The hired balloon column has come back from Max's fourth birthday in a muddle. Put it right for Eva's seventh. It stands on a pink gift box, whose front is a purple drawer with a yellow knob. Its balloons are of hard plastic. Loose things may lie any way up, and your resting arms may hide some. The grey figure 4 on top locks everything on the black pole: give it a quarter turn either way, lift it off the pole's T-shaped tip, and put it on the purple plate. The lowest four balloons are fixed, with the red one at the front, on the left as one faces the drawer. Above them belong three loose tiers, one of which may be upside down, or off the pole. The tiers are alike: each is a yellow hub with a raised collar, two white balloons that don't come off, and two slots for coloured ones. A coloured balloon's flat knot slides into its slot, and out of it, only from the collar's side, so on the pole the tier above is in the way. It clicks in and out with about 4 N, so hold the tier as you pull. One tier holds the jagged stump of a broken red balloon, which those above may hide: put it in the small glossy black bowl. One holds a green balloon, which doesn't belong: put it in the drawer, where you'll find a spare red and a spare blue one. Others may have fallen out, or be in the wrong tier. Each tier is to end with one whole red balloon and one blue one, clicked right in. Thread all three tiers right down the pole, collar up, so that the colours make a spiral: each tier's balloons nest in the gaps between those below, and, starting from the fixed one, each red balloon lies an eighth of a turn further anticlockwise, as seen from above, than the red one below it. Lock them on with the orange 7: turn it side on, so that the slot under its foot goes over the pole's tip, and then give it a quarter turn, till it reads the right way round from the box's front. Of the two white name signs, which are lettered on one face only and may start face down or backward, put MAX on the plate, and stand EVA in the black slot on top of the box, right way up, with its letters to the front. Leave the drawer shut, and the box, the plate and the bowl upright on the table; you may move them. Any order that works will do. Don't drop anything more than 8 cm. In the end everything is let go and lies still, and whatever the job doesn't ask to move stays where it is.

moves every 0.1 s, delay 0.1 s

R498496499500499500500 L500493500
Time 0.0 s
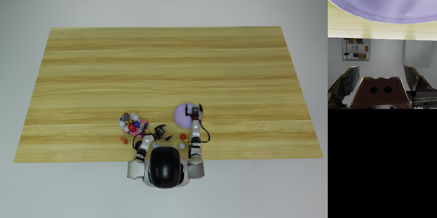C569 R547778363499520598400503498080e542751276 L506797322579539547448503585080e459756262

R495491497499498500500 L500486500
R486477493498495499500 L500478500
R478465490497491498500 L500474501
R463450483496485497500 L493477494501497500500
R452442478494480496500 L486481486501494500500
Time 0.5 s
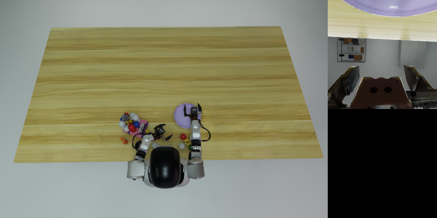C569 R540768360490524596401504488080e543753272 L506790321578540548447504585080e457755254

R442445470492477494500 L467485475502487501500
R436453465490475493500 L454484469504481503500
R431468461489472493500 L440483466506476505500
R429480459488470492500 L433480468508474506500
R428502457487470492500 L426479473509474508500
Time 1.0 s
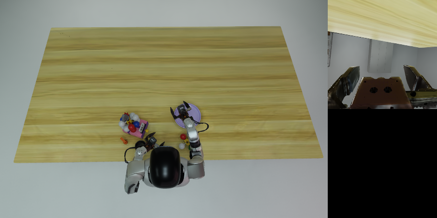C569 R514748349460535584412509454080e544751276 L488787306563543565427502569080e453750235

R428515457487470492500 L423478476509474510500
R431532459487471492500 L421473483509474513500
R434541462489472492500 L420470487509474516500
R440553466490475493500 L428466499509477517500
R442556469492476495500 L436465507508480517500
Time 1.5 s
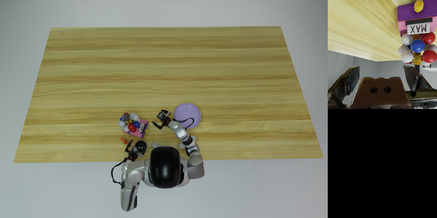C569 R480760331432556548445505417080e537748283 L452776298521540589407479531080e452738219

R452556476493481496500 L449465520506484516500
R461554481495484496500 L457467527505486516500
R475542489497490497500 L471475526503490512500
R484530494499493498500 L480484519501493509500
R493514498500497499500 L488493509499496506500
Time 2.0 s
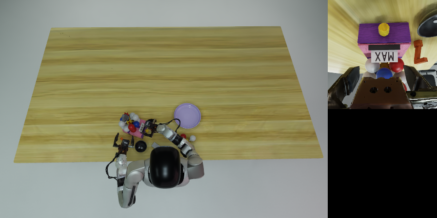C569 R464781322427562526465499406080e531748283 L437764310498533594408462511080e450740221

R497505501 L492497502499498504500
R499499502 L494500498499499503500
R499498502 L495499498499499503500
R498497502 L495499498499500503500
R498497502 L495499498499500503500
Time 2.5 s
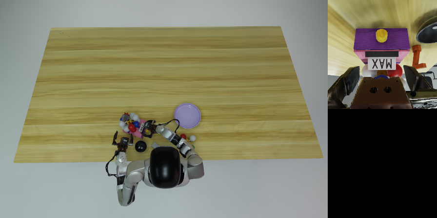C569 R463783322427563526466499406080e530748283 L436763311496533594409461510080e449741223

R499498502 L497499498
R500499502
hold
hold
hold
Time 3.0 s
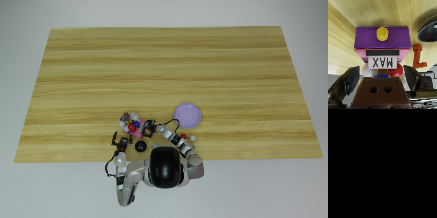C569 R463782323426563526466499406080e530747283 L435763311496534594409459510080e448740223

hold
Re508493510
Re514484521
R499501496e516477527
R499503493497500501500e510483518
R502503498
R505502506500503499500
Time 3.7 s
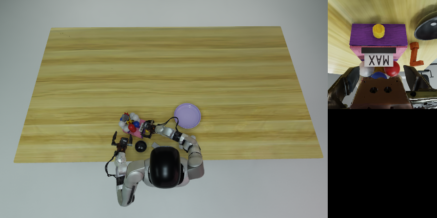C569 R462781321425561524469498405080e534742289 L435763311496534594410459511080e448740223

R507501510502503498500
R506501508502502498500
R503500504
R502500502
R501499501
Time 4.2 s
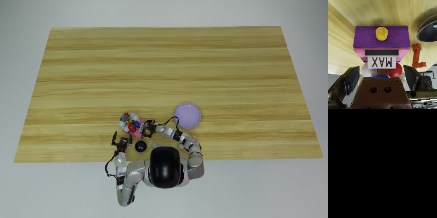C569 R463782322426562526467500406080e534741290 L435763311496534594410459511080e448740223

hold
hold
hold
hold
R499497498
R499495496499498501500
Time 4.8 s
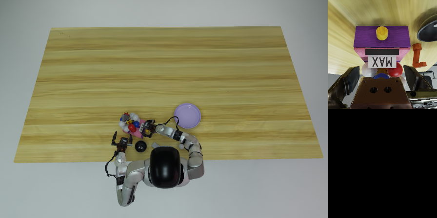C569 R463782322426562526467500406080e534741291 L435763311496534594410459511080e448740223

R496499497
R493504500499499500500
R490510504
R488512505
R489513506
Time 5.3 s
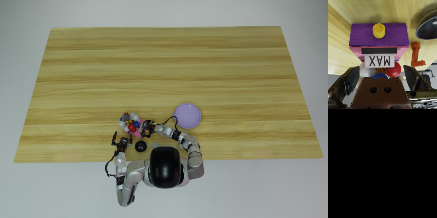C569 R460782322425562524468498405080e532741291 L435763311496534594410459511080e448740223

R491512505
R496509504501500498460
R499505502501500498460
R500503500501500499460
R499502498500499499460
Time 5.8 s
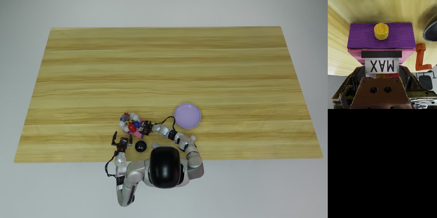C569 R457785324426562525467499406059e527740291 L435763311496534594410459511080e448740223

R500502498500499499460
R500502498500499499460
R500502498
R500502499
R500502499
R500502499
R500502499
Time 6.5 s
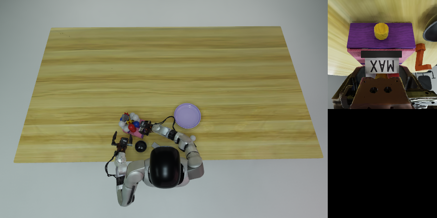C569 R457785324426562525468499405059e526740291 L435763311496534594410459511080e448740223

R500502499
R500502498
R500502498
R500502498
R500495498 L504502496498504501470
R500488498 L509505492496508502470
R503484497 L517510486492518505483
R506482497 L523514482490525507500
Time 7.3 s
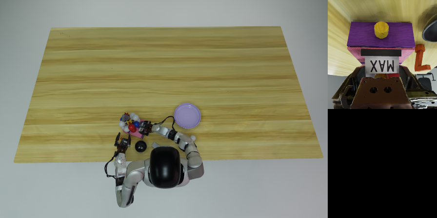C569 R457784324427563525468501405059e528740291 L437764309502537593411458519052e447738222

R516485499500497498490 L529519479486533509500
R525487501502494495490 L532521479485537510500
R543493505506483486490 L534523482483540511500
R556498506509474478490 L533525483482540511500
R567505512513468471490 L532525487482540511500
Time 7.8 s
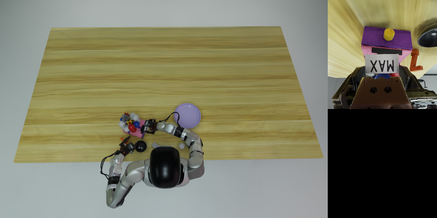C569 R469779325432571519481508402059e537735295 L451772301540558571444455569051e437731225

R570511512513465469490 L530527489481540511500
R572515514513464468490 L528527493480540511500
R575517519514464467490 L526528494479539511500
R575518521515464466490 L523529497479539512500
R576519524516464466490 L522530498478539513500
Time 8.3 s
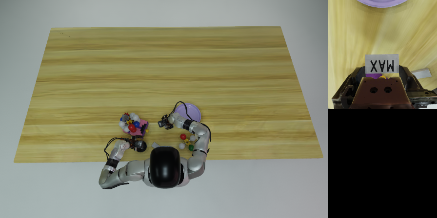C569 R500784330466594506541520411059e546722300 L465780300558579521507470595051e427733247

R576521525515466467490 L518529500479536512500
R575521526515467468490 L513526501481532511500
R561521523512474474490 L505520502485523509500
R547520519510480479490 L501514503490516507500e513495536
R529522513506490488490 L498508502494507505500e504491522
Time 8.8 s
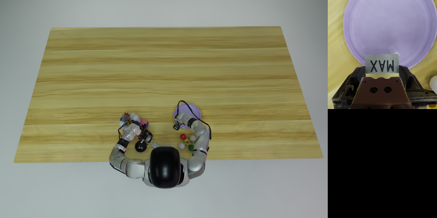C569 R529796337507598518586503449059e545722300 L474790302542587473557497582051e434739273

R519522510504496494490 L499503501497503502500
R512517508503500498490
R511512508503502498490 L500498505
R510505508502503498514 L501496507
R509500507502503499513 L501496507e496490507
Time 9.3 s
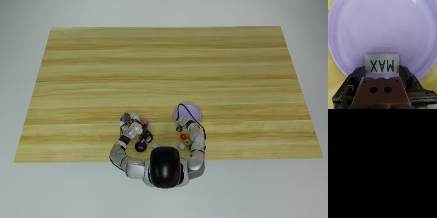C569 R532804338510597521589501454059e541728298 L474792301539586469560501580051e435738277

R509498504501502499511 L500497505e496491506
R507499502
R507498503 L502501500
R507498503
R506498503 L499499502
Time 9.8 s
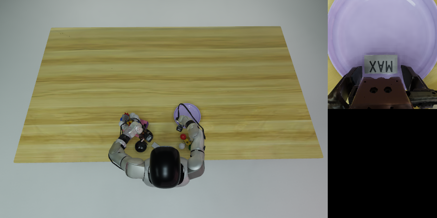C569 R532804338510597521588501453071e540729298 L474791302540586470560501580051e435736278

R505499503
R503499502
R502499502
hold
hold
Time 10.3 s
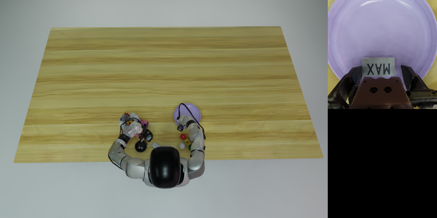C569 R534804339512597521588500452071e540729298 L474791302540587470559500580051e434736279

hold
hold
L502498499
L504497498
L506506495
L508516493
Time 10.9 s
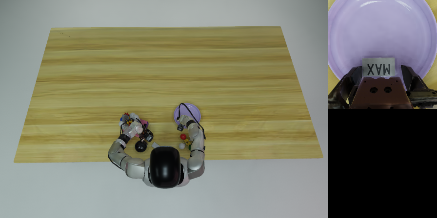C569 R534804339512597521588500452071e540729298 L475790302541586470559500580051e435737278

L508528492
L508534493501500501500
L507532492
L506527491
L505522492
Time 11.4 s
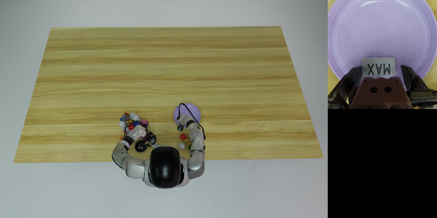C569 R534804339512597521588500452071e540729298 L479801300541587472559499581051e439741278

L505520492
L503513494499500501460
L500508495499501501460
L500504496499501500463
L500503496499501500470
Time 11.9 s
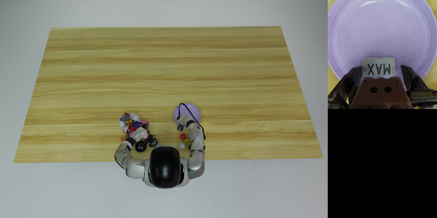C569 R534804339512597521588500452071e540729298 L481806298541587472559498581031e441743278

L500503496499500501470
L500503496499500501470
L500503496
L500503496
L500503496
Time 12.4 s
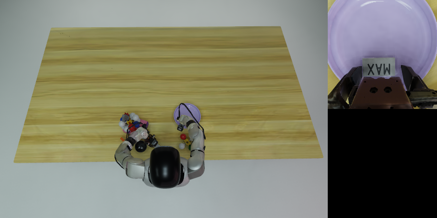C569 R534804339512597521588500452071e541728299 L481806298541587472559499581031e441743278

L500503496
L500503496
L500503496
L500503496
L500503496
L500503496
R500495499 L500493496
R500490498 L500484496
R499482496500501500500 L508473500498496496490
R497476495501501500500 L517466507497491492490
R495473492499505506500 L530457514493480484490
R493474490497508512500 L539450519489472478490
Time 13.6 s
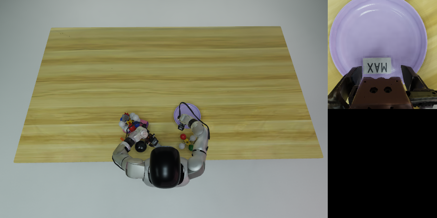C569 R535796339512597523587500451071e548721299 L485796299549583472550499586031e439742276

R492472489494514524500 L543444523483466473490
R489469489492519533500 L543440525480466471490
R486466489491522540500 L537439525476468469490
R483465488491524544500 L532438524474470468490
R484464489491525546500 L525438521472474466490
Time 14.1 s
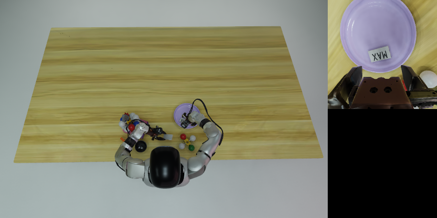C569 R536783334476596516561528425071e561715293 L503773308587547485506520598031e441745275

R484462491491525546500 L520437519470477465490
R485461494492525546500 L513437516470482464490
R487459496493526546500 L508437513470487463490
R490458498493527545500 L501436509471492462490
R492457499493528545500 L496434507471496459490
